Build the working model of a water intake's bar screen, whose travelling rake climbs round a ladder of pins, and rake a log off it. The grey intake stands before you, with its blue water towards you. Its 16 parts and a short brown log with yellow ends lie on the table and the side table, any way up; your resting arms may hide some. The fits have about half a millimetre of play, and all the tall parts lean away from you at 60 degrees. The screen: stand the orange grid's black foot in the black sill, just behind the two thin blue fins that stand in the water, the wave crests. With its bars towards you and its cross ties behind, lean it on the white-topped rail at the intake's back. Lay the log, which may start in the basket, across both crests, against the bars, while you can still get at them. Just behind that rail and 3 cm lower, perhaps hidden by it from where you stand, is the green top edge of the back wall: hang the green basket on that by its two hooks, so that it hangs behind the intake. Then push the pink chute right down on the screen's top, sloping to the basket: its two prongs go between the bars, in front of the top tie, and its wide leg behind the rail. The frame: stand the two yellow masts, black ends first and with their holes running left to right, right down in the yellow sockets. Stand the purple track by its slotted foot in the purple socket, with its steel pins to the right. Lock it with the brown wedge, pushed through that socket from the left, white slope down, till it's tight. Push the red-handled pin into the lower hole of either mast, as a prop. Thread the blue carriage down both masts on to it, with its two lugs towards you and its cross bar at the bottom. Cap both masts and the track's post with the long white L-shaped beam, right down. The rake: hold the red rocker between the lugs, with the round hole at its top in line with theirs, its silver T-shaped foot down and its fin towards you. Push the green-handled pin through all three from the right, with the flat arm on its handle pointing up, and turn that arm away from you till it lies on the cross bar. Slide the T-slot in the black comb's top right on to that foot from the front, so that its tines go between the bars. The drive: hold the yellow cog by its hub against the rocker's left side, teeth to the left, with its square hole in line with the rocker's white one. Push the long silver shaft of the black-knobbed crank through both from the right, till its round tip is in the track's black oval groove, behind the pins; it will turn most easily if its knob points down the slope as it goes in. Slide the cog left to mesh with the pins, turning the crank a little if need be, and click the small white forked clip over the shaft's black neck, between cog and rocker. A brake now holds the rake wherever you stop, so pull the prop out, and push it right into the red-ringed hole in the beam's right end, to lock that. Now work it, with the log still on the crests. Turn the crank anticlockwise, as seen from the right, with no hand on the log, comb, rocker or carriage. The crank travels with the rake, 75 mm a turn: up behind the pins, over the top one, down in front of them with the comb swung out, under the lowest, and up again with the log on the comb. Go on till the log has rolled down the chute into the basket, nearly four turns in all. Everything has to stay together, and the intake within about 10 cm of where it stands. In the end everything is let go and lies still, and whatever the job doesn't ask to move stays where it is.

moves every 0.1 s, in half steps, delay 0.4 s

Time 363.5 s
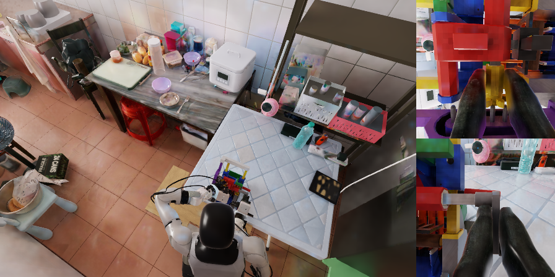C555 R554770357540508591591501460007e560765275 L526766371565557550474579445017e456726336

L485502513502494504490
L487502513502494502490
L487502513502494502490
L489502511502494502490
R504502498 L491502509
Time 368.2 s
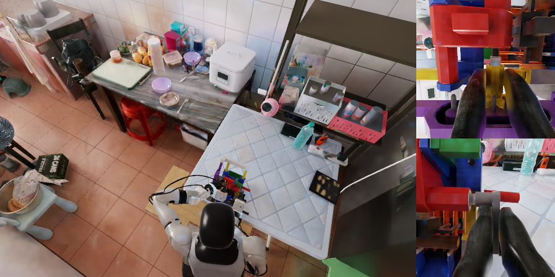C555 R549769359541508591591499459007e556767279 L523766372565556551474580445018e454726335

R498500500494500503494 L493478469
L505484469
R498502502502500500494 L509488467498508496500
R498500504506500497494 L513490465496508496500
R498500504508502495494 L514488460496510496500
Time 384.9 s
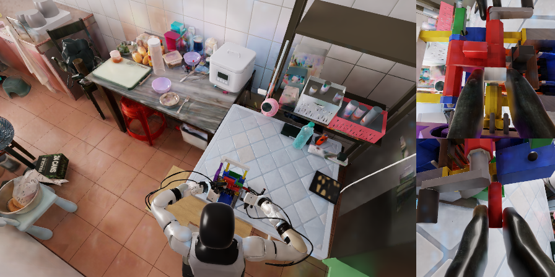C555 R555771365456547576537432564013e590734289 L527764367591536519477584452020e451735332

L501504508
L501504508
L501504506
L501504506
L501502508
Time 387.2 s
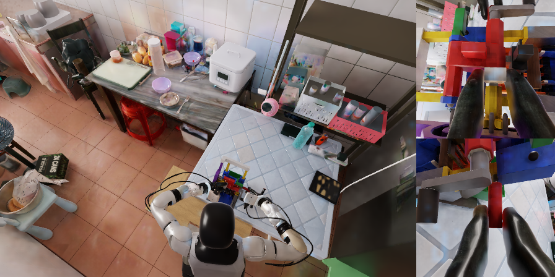C555 R555771365456548576537432564013e590735289 L527764367591535521477586454020e451735331

R494496499500498502490 L495510514497494506490
R496498498 L497510512497496506490
R498500498500500500490 L501506508496496504490
R500500500 L502504504498498502490
L500504504
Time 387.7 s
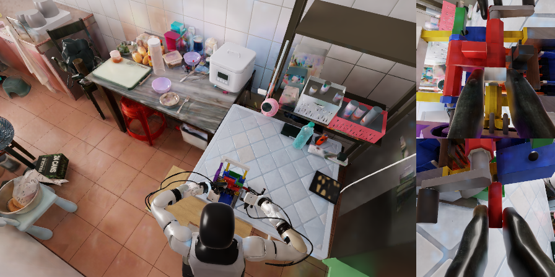C555 R555771365456547576537432564013e590735289 L527764368591535521478586453020e451735332

L501504506
L503504506
L503504506
L501504506
L501504506
L501504506
L501504506
L501504506
L501504506
L501504506
L501504506
L501504506
L501504506
L500502502500498498490
L498498500499498492490
L498498500501498490490
L498500502503500490490
L497502506503498494490
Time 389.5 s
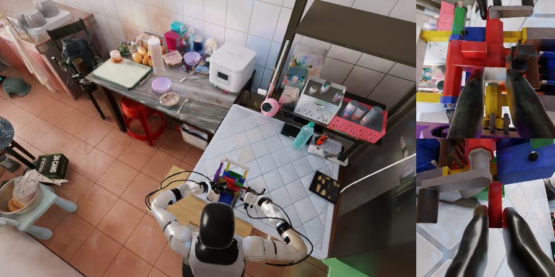C555 R555771365455547576537432564013e590735289 L527764368591536520477585453020e451735332

R496498498 L495504509
R496498498 L495506511500496502490
R494496499500498502490 L493508513500494502490
R492496499 L493510515500494504490
R492496499 L492510519500492504490
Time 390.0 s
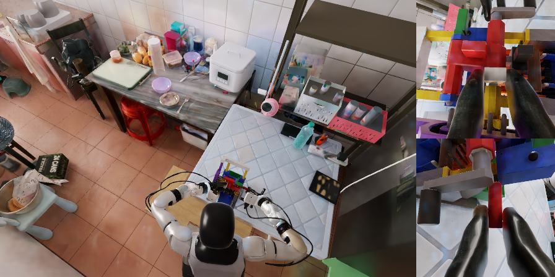C555 R555771365455547576537432564013e590735289 L527764368593530521482587454020e451737331

R492496499 L494510519498492504490
R492496499 L494512519498492504490
R492496499 L494512519498492504490
R492496499 L494510519498492504490
R494496499 L496508516498492504490
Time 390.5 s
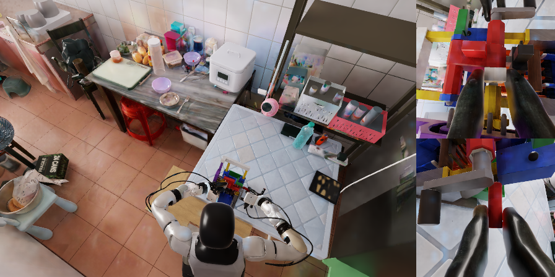C555 R555771365456547576537432564013e590735289 L527764368593529520483587455020e451737332

R496498498 L497506512498494502490
R500498500500500500490 L499504510
R502500500 L501502506500496502490
L501502506
L501502506
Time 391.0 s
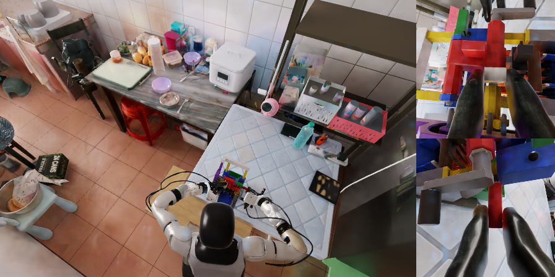C555 R555771365456547576537432564013e590735289 L527764368594529520483587454020e452737332

L501504508
L501504508
L501504508
L501504508
L501504508
L501502508
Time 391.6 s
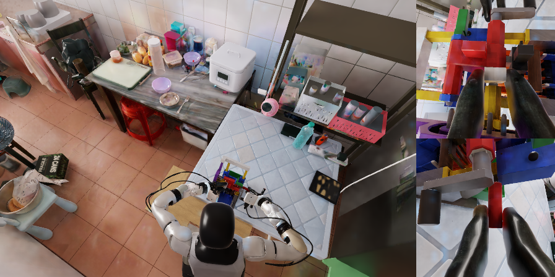C555 R555771365455547576537432564013e590735289 L527764368594529520483587454020e451737332

L499504508
L501504508
L501502508
L501504508
L501504508
L500500504498496504490
L500498502499496508490
L500498502497496510490
L498498500497496510490
L498498500499496506490
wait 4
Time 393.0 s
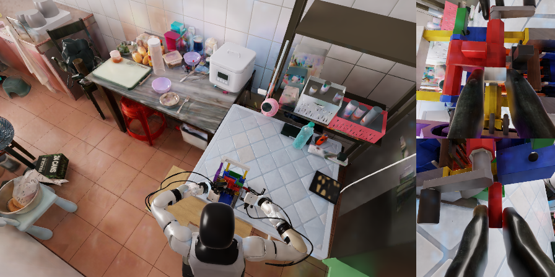C555 R555771365455547576537432564013e590735289 L527764368592534522479586453020e451736332

hold
hold
hold
hold
hold
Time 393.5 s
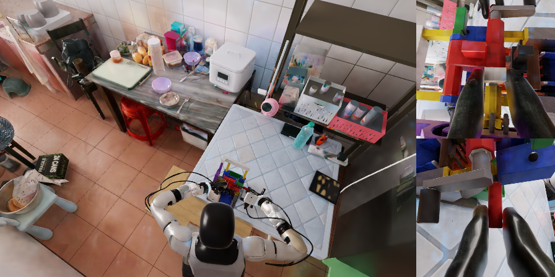C555 R555771365455547576537432564013e590735289 L527764368591535522479586453020e451735332

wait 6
L502502502500502502490
L502502502500502502514
L502502502500500500505
hold
L507498491
L507498491
L507498489
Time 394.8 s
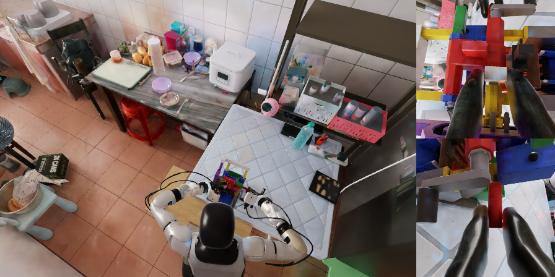C555 R555771365455547576537432564013e590735289 L527764368590536523478586453024e451735332

L505498491
L503500494
hold
hold
hold
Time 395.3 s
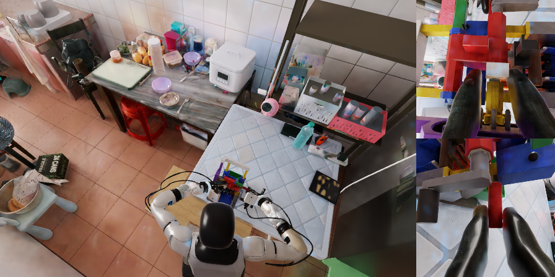C555 R555771365455547576537432564013e590735289 L527765369590536524478586453025e451735332

hold
L500498498500502502500
L497496494502504502500
L497496492502506504500
L495496492502506504500
L498496496
hold
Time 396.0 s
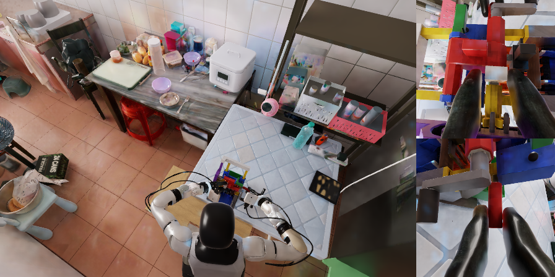C555 R555771365455547576537432564013e590735289 L527764368591535522478586453025e451735332

L498498500502500502475
L496500502500500502475
L496500504502500502481
L498500504500500502481
L498500502500498500481
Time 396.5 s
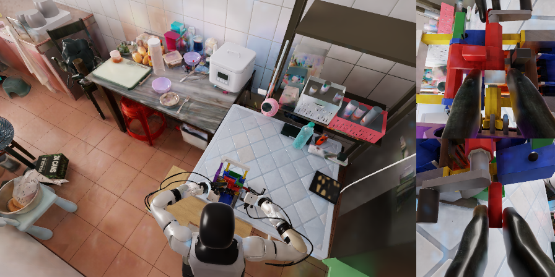C555 R555771365455547576537432564013e590735289 L527764366591536520476586454025e451735332

hold
hold
hold
hold
L498500502500500500514
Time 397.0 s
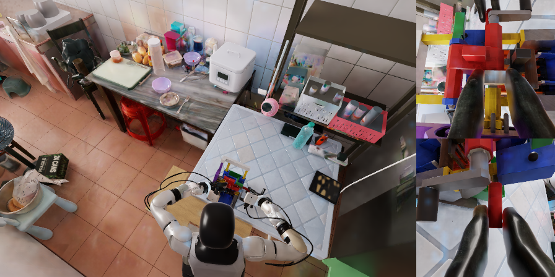C555 R555771365455547576537432564013e590735289 L527764366591537520475586455019e451734332

hold
hold
L502500498500502500492
L502498498500500500490
L502500500500500500494
hold
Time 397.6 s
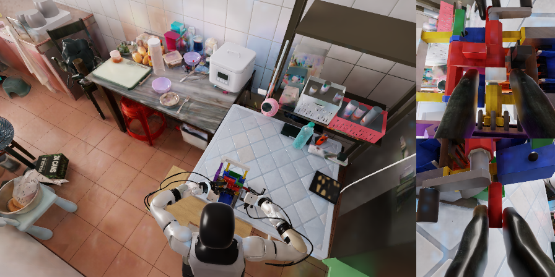C555 R555771365455547576537432564013e590735289 L527764367591537521476586454031e450734331

hold
hold
L500500496506502497500
L499500494513502493500
L497502492517502492500
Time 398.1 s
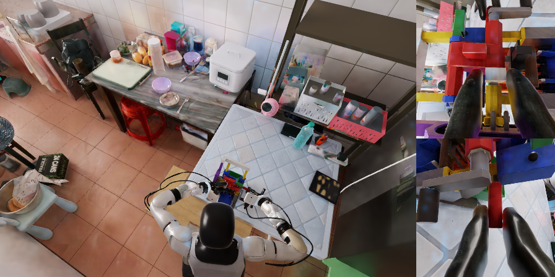C555 R555771365455547576537432564013e590735289 L527764367591537521476586454023e450734331

L497502492519502492500
L497500494514502495500
L500500496508502497500
L500500498502502500477
L498502498500500500477
L498502498500500500481
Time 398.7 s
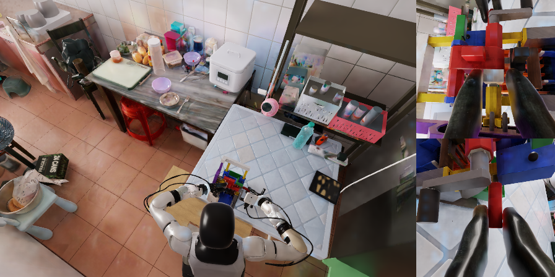C555 R555771365455547576537432564013e590735289 L527764366593530523480590462023e450736331

L498502498500500500481
L500502498500500502481
hold
hold
hold
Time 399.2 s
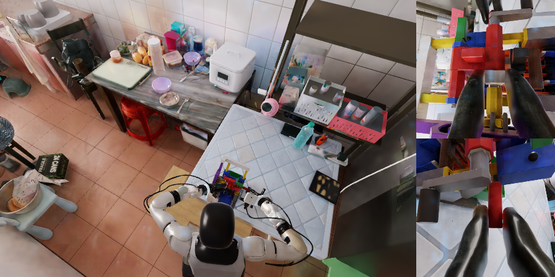C555 R555771365455547576537432564013e590735289 L527764366593529523481591464019e450736330

hold
R498500500 L498502504
R496498498 L497502508502498500490
R492498499500498502490 L497504512502496500490
R490498497 L495504514502494502490
R490498497500496502490 L494504517502494504490
R488496497 L494504517502494504490
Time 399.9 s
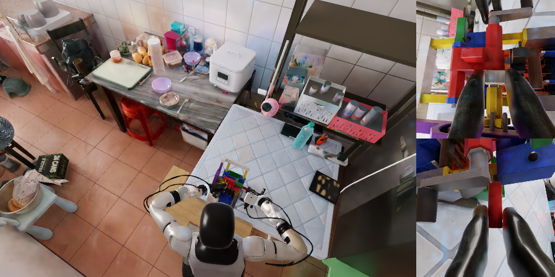C555 R555771365455547576537432564013e590735289 L527764366593529523480591464019e449736330

R486496497502494504490 L494504519500492502490
R486496495502494504490 L494504521500490498490
R486496495502494504490 L494506519500492502490
R486496495500494504490 L494504519503494506490
R488496497 L494504517502496504490
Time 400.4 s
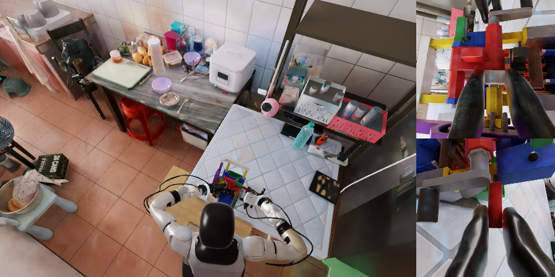C555 R555771365456548576537432564013e590734289 L527764366593529523480591465019e450736331

R490496497500496502490 L495504514500494500490
R490498497 L497502512
R492498499 L497502512500496500490
R496498498500498500490 L499502508
R498500500 L500500504500498500490
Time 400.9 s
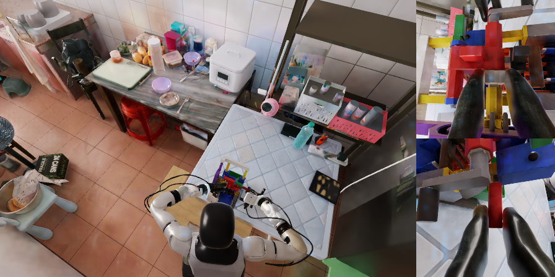C555 R555771365455547576537432564013e590735289 L527764367593530523480591465019e450736331

R500500500500500500490 L502500502500500500490
R502500502 L502498498
R502500502
hold
hold
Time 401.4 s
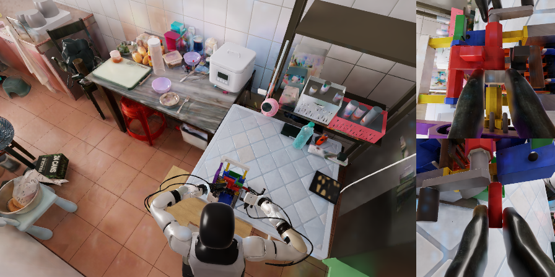C555 R555771365455547576537432564013e590735289 L527764367593529523480591465019e450736331

hold
L500500502500500498514
L500500502500500498512
L500498502500500498509
hold
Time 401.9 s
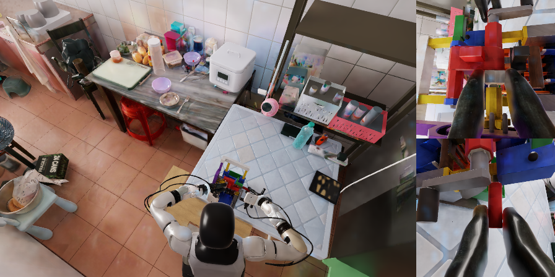C555 R555771365455547576536432564013e590735289 L527764366593529523480591465019e450736331

hold
hold
L494496499
L486494495
L477492492
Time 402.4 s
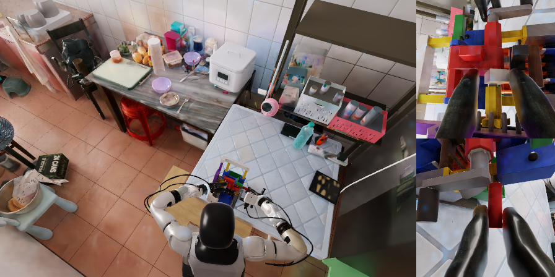C555 R555771365455547575536432564013e590735289 L527764366593529523480591465030e450736331

L473492490
L469490487
L464488485
L477480490496500496500
L491476495493498493500
L501446508486492481500
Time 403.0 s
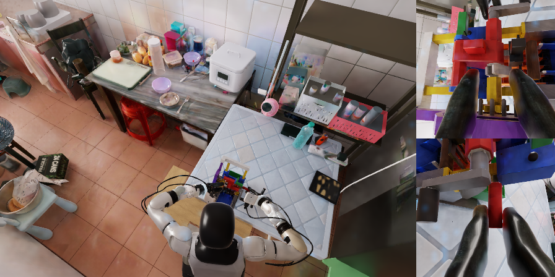C555 R555771365455548575536432564013e590735289 L522763366593529524480592465030e447734329

L502418518479484474500
L502416522475480468500
L502432518473478468500
L501458516473476468500
L500470516475474470500
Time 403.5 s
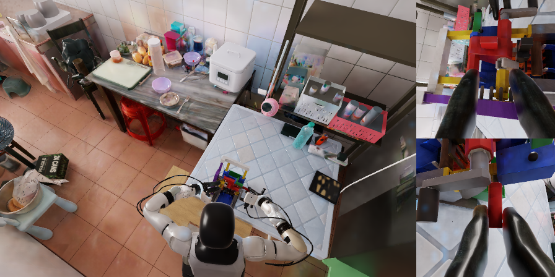C555 R555771365455548575536432564013e590735289 L519756366594524526488591460030e444732326

L500482516473474470500
L499486514473474470500
L501488514473474470500
L503486512475474470500
L501486512475474470500
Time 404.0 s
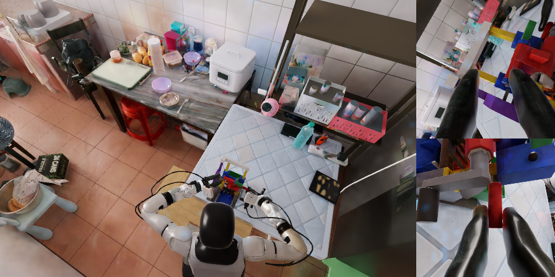C555 R555771365455548575536432564013e590735289 L519745370592508539517581444030e443730325

L499488512473474472500
L501488512473474472500e508526501
L501488510473474472500e512530503
L499486512475474472500
L497482514477474472500
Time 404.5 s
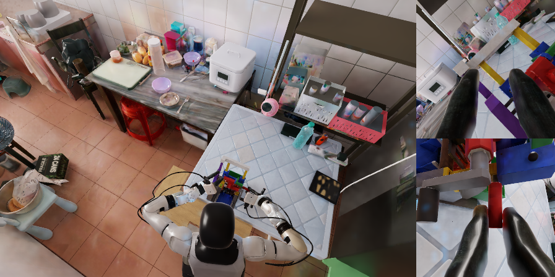C555 R555771365455548575536432564013e590735289 L519742373582497557547561436030e444733326

L499492514477474472500
L498498516475472472500
L494510521478474476500
L490516523480476480500
L490518523485478485500
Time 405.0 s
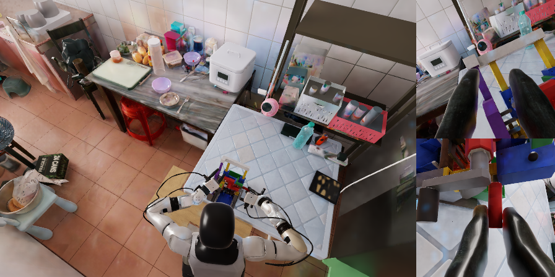C555 R555771365455548575536432564013e590735289 L519740376568493573570535438030e447739327

L492512519489482487500
L494510517491486491500
L493510515491488491500
L493510513491490491500
L493510513493490491500
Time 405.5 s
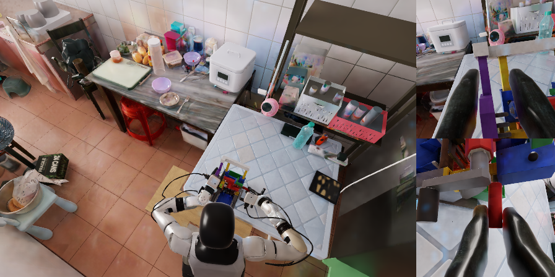C555 R555771365455548575536432564013e590735289 L518743380552497585585512449030e452744329

L495508511495492492500
L499502506498494496500
hold
hold
L500496498
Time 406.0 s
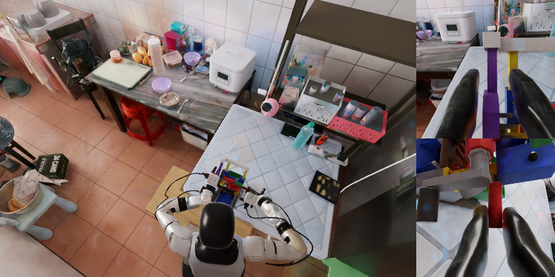C555 R555771365455548575536432564013e590735289 L517746383544500590590503456030e455746330

L502496498
L502496498
L502496498
hold
hold
hold
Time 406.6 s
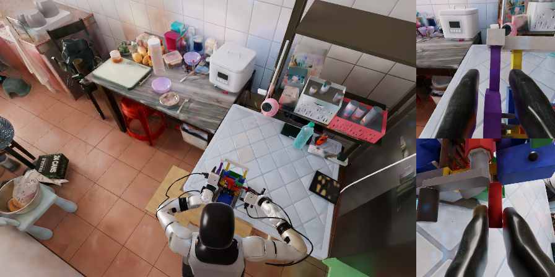C555 R555771365455548575536432564013e590735289 L517747383542501591591501458030e456747330

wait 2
L505500514
L512500525
L513498533500502500500
L511498533
L509498527
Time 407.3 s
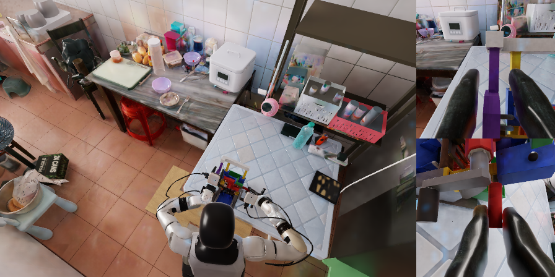C555 R555771365455548575536432564013e590735289 L517746383542500591591502458030e456747330

L508500523
L503500514498500500477
L501498508498500500477
L500496504500500500488
L500498502500502500495
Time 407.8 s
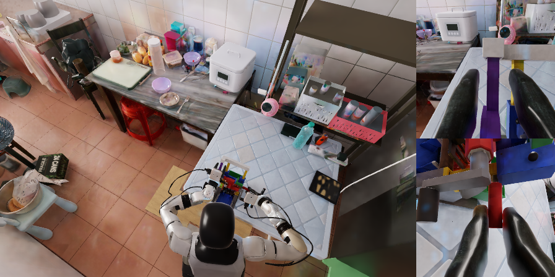C555 R555771365455548575536432564013e590735289 L520746389543500590590502457030e459747332

L500498502500502500495
L502498502500502500495
R504500498
R508500495
R513500493
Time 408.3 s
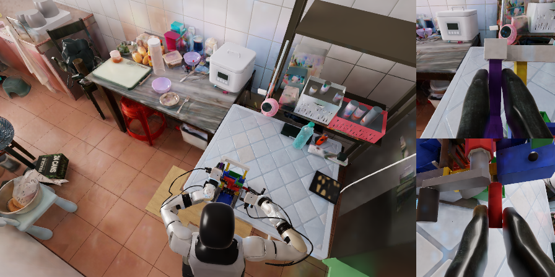C555 R555771365455548575536432564013e590735289 L520746390543501590590502457012e460746332

R519500492
R525502492 L498496502
R525502492 L496498502
R525500492 L496498502
R523500492 L496498502
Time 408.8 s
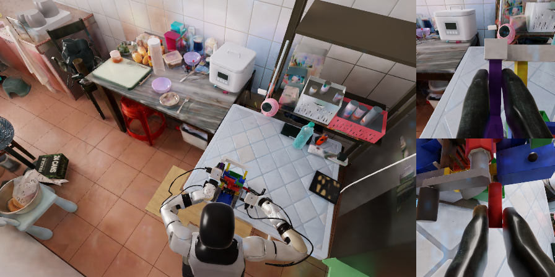C555 R555771364454546576537432564013e590734288 L521747390544501590590502456012e460746332

R539482508501510494490 L496498502
R549452532509514491490
R547452534511516489490
R550450536511514489490
R554444539513514489490
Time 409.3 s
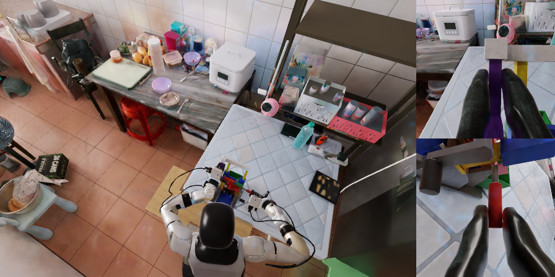C555 R560773362456550574536434566013e591732286 L521747390545501589589502455012e460746332

R548448536513512491490
R531440533516502495490
R517432531518494494490
R511428529520490494490
R506448520514494497490
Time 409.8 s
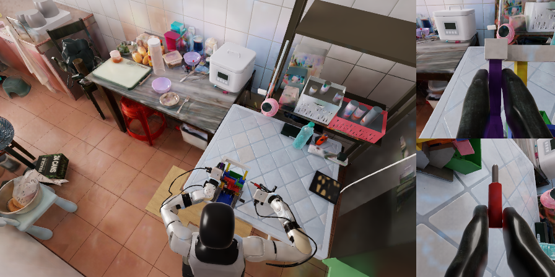C555 R571765368467549581536428559013e592727288 L521747390545501590589502455012e460746332

R495456514512492499490
R487460513512492499490
R485458513512492499490
R487462511512492497490
R489466511510494497490
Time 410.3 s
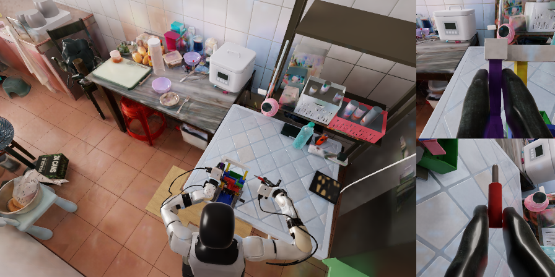C555 R573756372466545583532423555013e592726290 L521747390545501590590502455012e460746332

R491468511510494497490
R493470511510496497490
R493472509508496497490
R493474507508496497490
R495480507506496497490
